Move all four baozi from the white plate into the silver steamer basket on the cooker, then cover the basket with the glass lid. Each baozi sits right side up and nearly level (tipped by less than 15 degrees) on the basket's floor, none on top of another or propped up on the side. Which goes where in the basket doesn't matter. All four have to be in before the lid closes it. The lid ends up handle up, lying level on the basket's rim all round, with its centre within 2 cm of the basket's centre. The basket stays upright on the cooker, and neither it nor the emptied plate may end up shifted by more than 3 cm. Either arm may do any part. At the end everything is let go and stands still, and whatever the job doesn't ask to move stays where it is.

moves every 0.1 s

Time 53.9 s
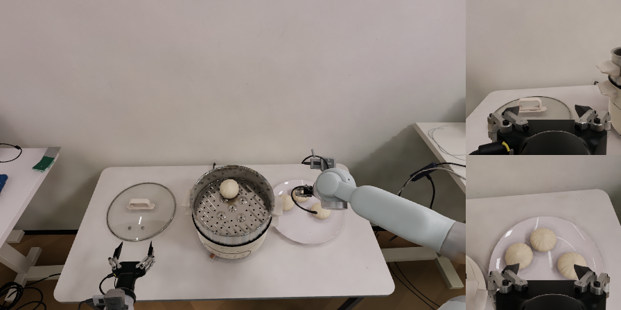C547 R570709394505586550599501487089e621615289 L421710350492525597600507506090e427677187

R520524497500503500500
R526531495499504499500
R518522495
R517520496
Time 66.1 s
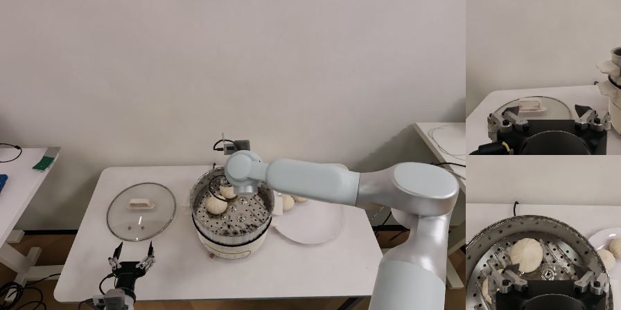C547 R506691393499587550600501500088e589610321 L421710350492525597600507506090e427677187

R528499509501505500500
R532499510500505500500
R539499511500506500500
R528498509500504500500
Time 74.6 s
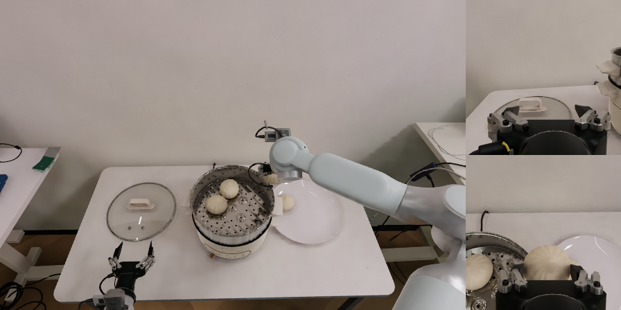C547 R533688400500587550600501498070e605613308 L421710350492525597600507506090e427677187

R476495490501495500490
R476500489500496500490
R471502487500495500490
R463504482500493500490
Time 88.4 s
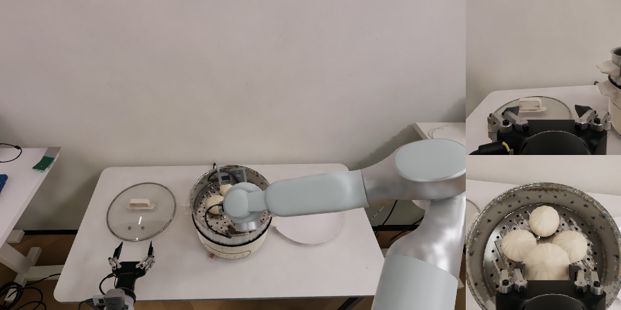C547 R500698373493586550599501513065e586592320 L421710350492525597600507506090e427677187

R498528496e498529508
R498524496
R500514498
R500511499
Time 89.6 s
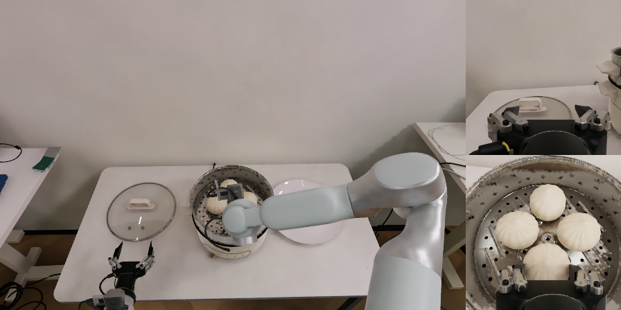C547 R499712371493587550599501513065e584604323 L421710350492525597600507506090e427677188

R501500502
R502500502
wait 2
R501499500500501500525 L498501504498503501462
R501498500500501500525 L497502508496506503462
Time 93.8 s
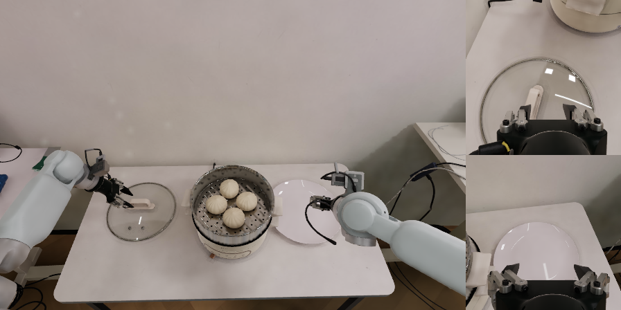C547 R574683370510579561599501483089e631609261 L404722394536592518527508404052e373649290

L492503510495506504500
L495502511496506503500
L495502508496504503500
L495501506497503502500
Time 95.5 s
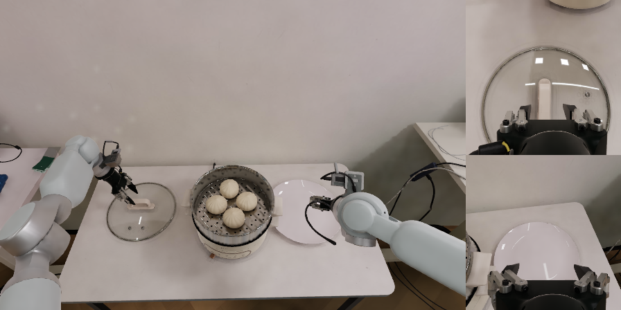C547 R574683370510579561599501483089e631609261 L403733402531595502504500400052e396640315

L500519501
L502512502499501500500
L501509501e524495513
L499508500e515498507
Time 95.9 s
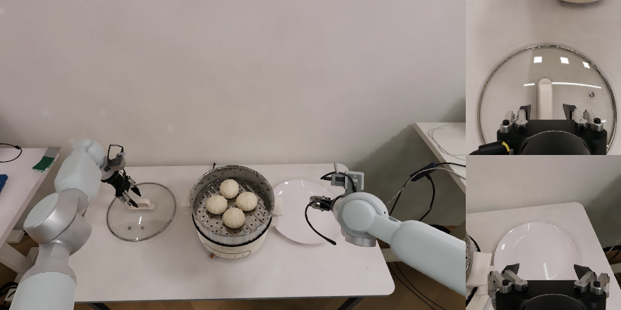C547 R574683370510579561599501483089e631609261 L404738403531595500502500400052e405639320

L498508499
L502507500
L503507501
L502508500
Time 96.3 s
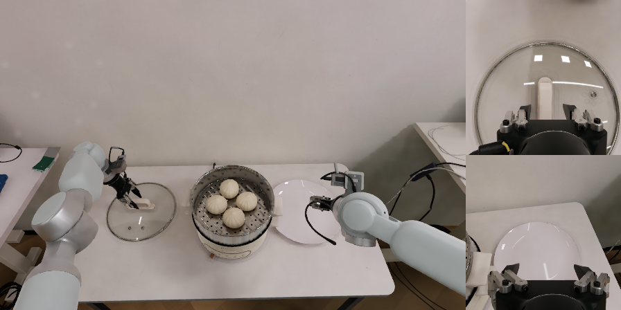C547 R574683370510579561599501483089e631609261 L404741403530595501503500400052e408639321

L501507500
L501505499
L500502500
hold
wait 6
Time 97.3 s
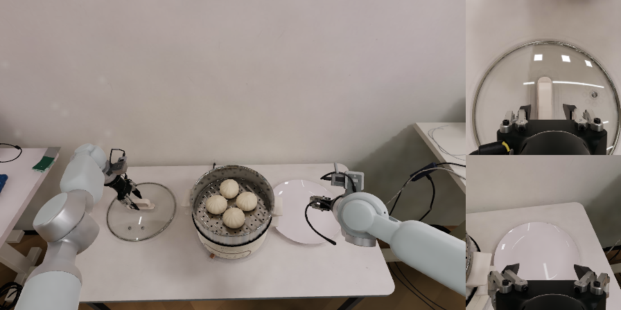C547 R574683370510579561599501483089e631609261 L405742403530595501503500400052e409640321

L500500500500500500460
L500500500500500500460
L500500500500500500460
L500500499500500500478
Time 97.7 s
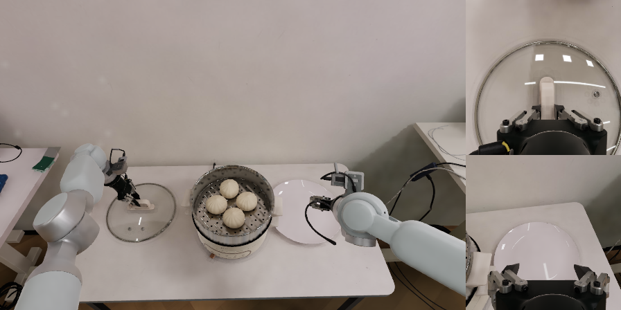C547 R574683370510579561599501483089e631609261 L405742403530595501503501400020e409640321

L500500499500500500481
L500500499500500500481
L500500500500500500481
L500488499
L500476499
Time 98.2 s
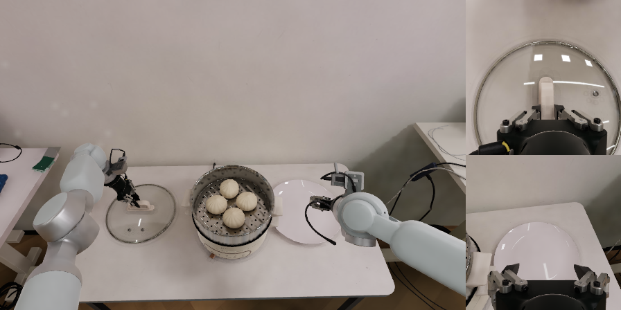C547 R574683370510579561599501483089e631609261 L404740401530595499502498400020e406639320

L500455504e438499472
L502442506504500500490e438492471
L508435502503503500490e458483481
L511434506503504499490
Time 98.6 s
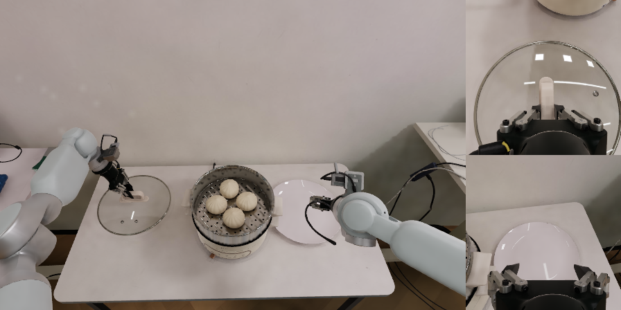C547 R574683370510579561599501483089e631609261 L404721400529596499503498400020e388635312

L507434508503502499490
L502434506
L504435503
L506437502
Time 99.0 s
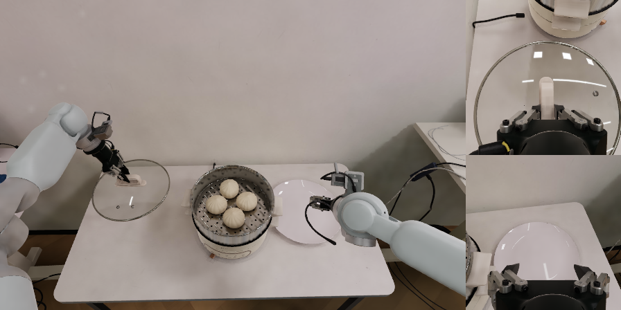C547 R574683370510578561599501483089e631609261 L407697401531595500503499400020e382621310

L521446498
L533453496
L541470493e497476498
L540482494e500481499
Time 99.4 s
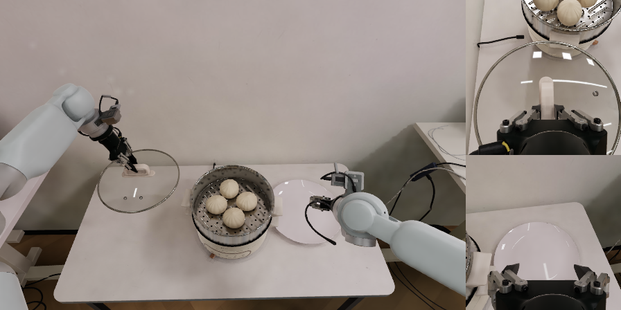C547 R574683370510578561599501483089e631609261 L419683399530595501503500400020e379610309

L534490493
L522492496
L525493497
L531495497e504488503
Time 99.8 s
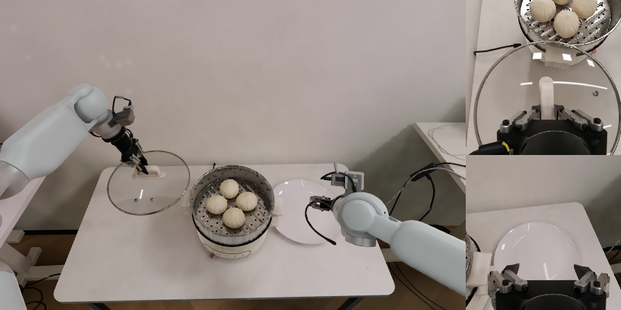C547 R574683370510578561599501483089e631609261 L428682397529596501503500400020e379608309

L540494494e506486504
L526494496
L525495497
L530495496
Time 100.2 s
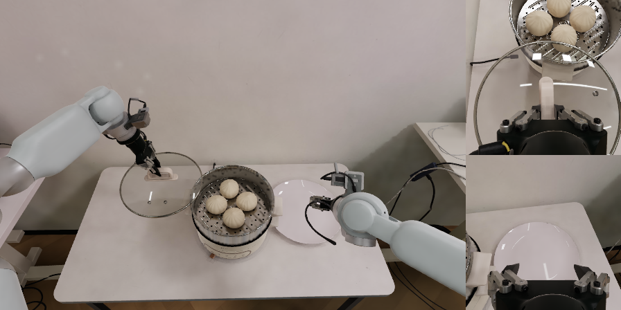C547 R574683370510578561599501483089e631609261 L441682394529596501503500400020e381604311

L541495493501502499490e510489507
L529494496e509486505
L524494497
L528495497
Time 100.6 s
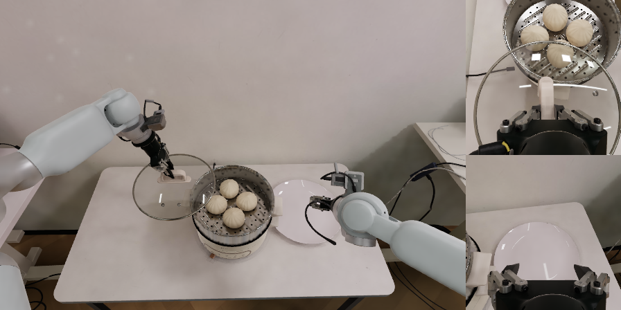C547 R574683370510578561599501483089e631609261 L452682392529596501503500400020e384601313

L541495493
L529494496
L526495497e511488506
L531496496e514486507
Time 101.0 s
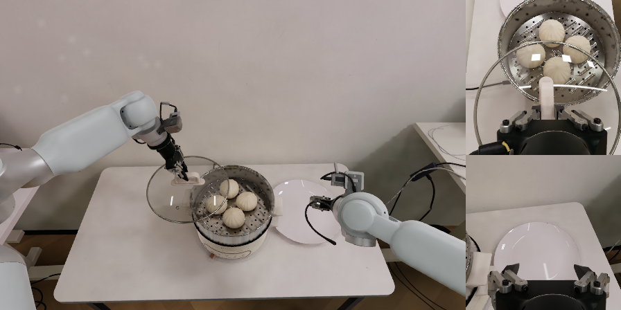C547 R574683370510578561599501483089e631609261 L464683390530595501503500400020e388600316

L539495493
L526494496
L525494497
L531495497
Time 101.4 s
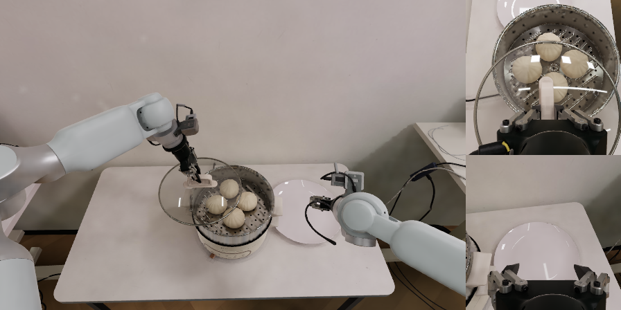C547 R574683370510578561599501483089e631609261 L475683388529596501502500400020e393598318

L541495492e521490509
L528496495e516486506
L522495498
L523495500
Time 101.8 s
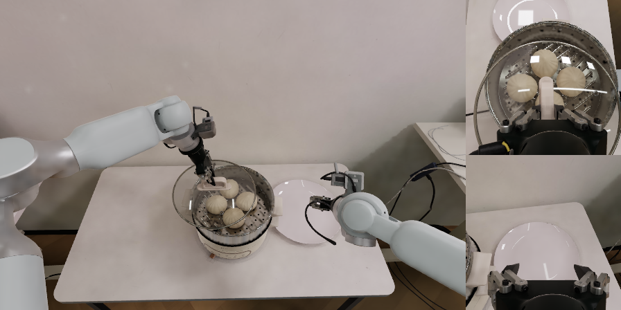C547 R574683370510578561599501483089e631609261 L487683385529596501502500400020e400595321

L529494496
L524495497e516488504
L517496498e514484502
L512495501
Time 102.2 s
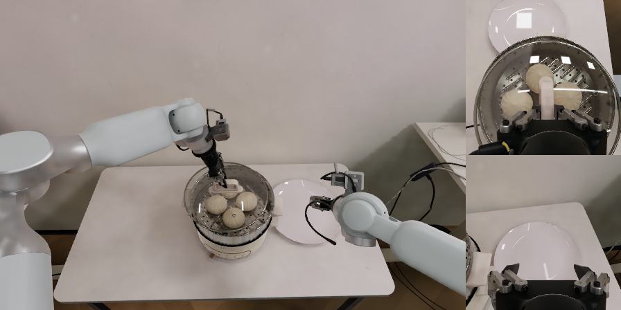C547 R574683370510578561599501483089e631609261 L495683383530595500501500400020e406592323

L510494502
L511495501
L510494501e511484500
L510494501e513480499
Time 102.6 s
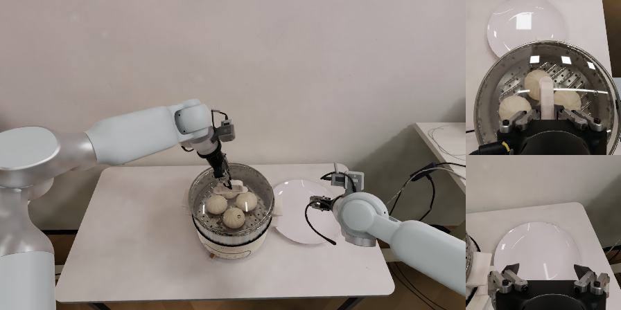C547 R574683370510578561599501483089e631609261 L499683382530595500502499400020e409590324

L506494503
L506495503
L506495502
L504495502e508488499
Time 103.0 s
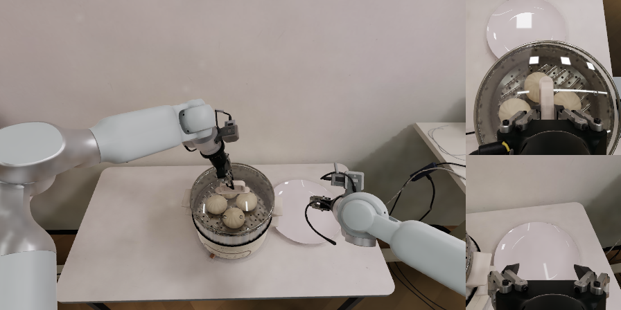C547 R574683370510578561599501483089e631609261 L501683382530595500501500400020e411587324

L503495503e507488498
L500494505
L501494504
L502494503
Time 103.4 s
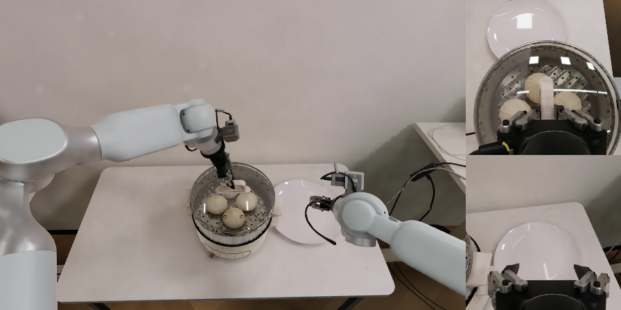C547 R574683370510578561599501483089e631609261 L501683382530596501501500400020e413585324

L501496502
L501497502
hold
hold
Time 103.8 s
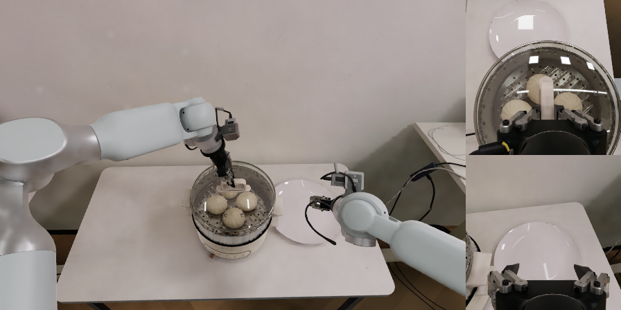C547 R574683370510578561599501483089e631609261 L501682383530595501502501400020e413584323

hold
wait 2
L499506500
L498511501
L497514500
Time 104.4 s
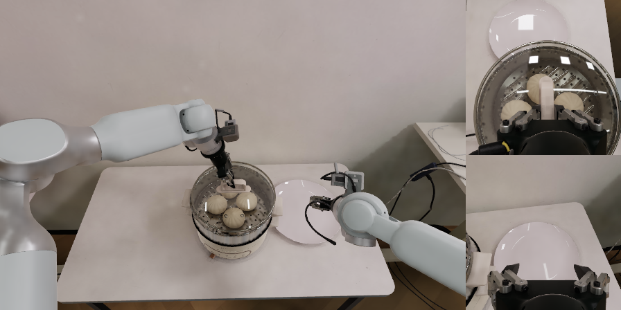C547 R574683370510578561599501483089e631609261 L501684383530595501501501400020e413585324

L498510500e508493500
L499507500e509490499
L498506501
L497508501
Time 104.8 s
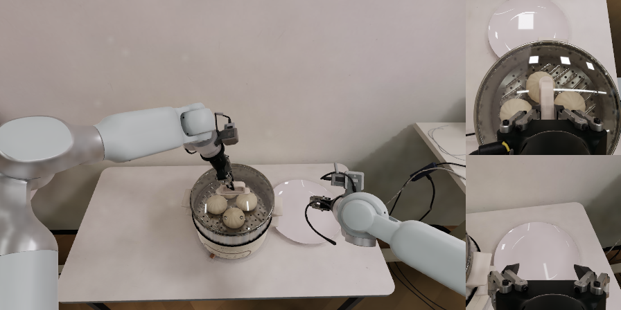C547 R574683370510578561599501483089e631609261 L501686383530595501502501400020e415583324

L499509500
L499509499e507497501
L499506500e507495500
L499504499
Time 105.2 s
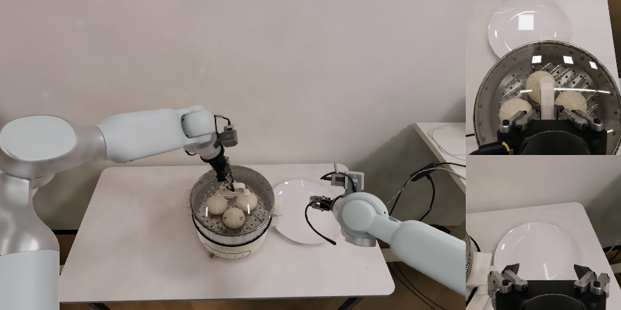C547 R574683370510578561599501483089e631609261 L501688384531595501502501400020e416582324

L499503499
L499503499
L499503498
L499503498
L499503499
L499503499
L499503499
L499502499499501501540
L499502499499501501540
L497492499500500500535
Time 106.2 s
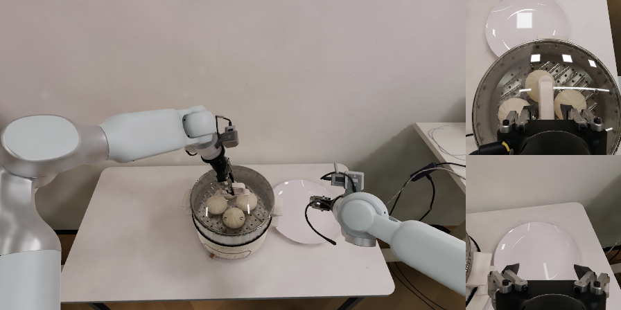C547 R574683370510578561599501483089e631609261 L501689383530596501501500400050e417582324

L494482500500500499516
L490472500e495478490
L489468500e496475488
L480467498
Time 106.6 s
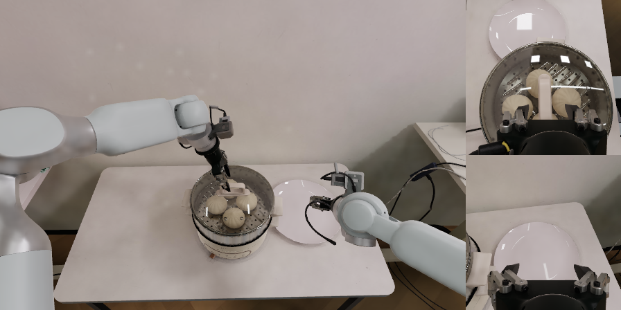C547 R574683370510578561599501483089e631609261 L497679383530595501501500400060e414575320

L474467495
L476473495
L482479495
L491489496e498487492
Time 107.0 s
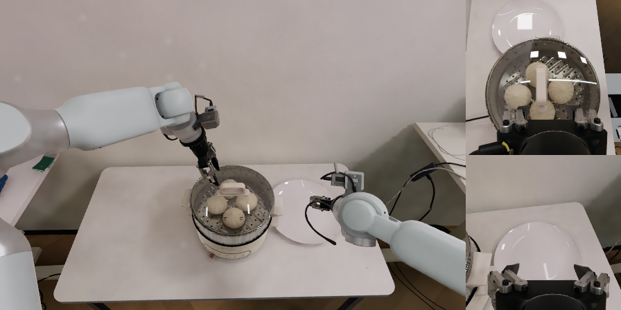C547 R574683370510578561599501483089e631609261 L489669381531595501501500400060e408569315

L496495499e503491496
hold
hold
hold
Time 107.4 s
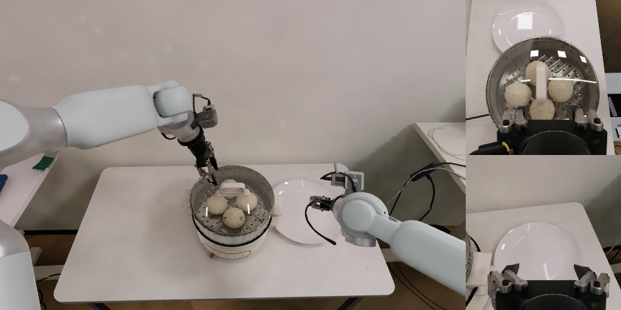C547 R574683370510578561599501483089e631609261 L488669381530595501501501400060e409567314

hold
hold
hold
hold
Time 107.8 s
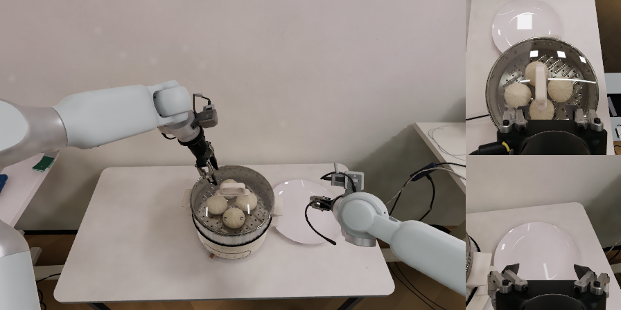C547 R574683370510578561599501483089e631609261 L488669381530595501501500400060e409567314

hold
hold
hold
hold
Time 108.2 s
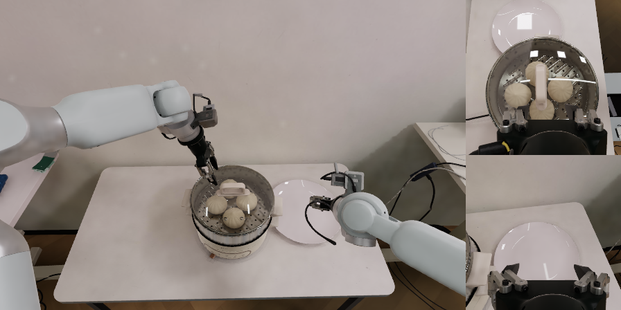C547 R574683370510578561599501483089e631609261 L488669381530595501501500400060e409567314

hold
hold
hold
hold
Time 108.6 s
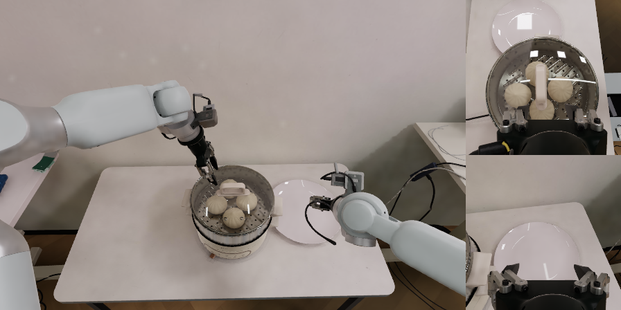C547 R574683370510578561599501483089e631609261 L488669381530595501501500400060e409567314

done
